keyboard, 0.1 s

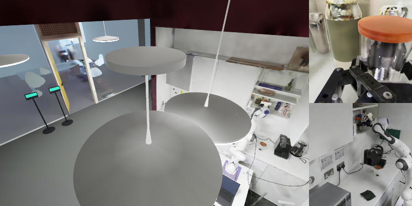R 1785 1302 2025, 47 18 86, 88 0 -48, 73. Camera 2045, 0 53 85, 100 0 0

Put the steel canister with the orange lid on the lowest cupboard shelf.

> z14
